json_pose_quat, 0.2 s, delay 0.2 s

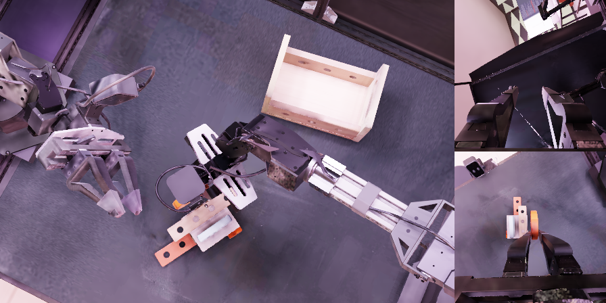R -9 49 145, -42 27 -86, 49 87 3, 13. L -97 96 431, -38 -91 18, 32 -31 -90, 33. Camera -109 -52 1212, 16 8 -98, 43 -91 0
{"right": {"position": [-0.009, 0.049, 0.145], "rotation": [0.247, -0.242, -0.935, -0.081], "gripper": 0.013}, "left": {"position": [-0.097, 0.096, 0.431], "rotation": [0.012, 0.255, 0.587, -0.768], "gripper": 0.033}}

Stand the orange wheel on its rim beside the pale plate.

{"right": {"position": [-0.010, 0.046, 0.130], "rotation": [0.248, -0.249, -0.934, -0.068], "gripper": 0.000}, "left": {"gripper": 0.034}}
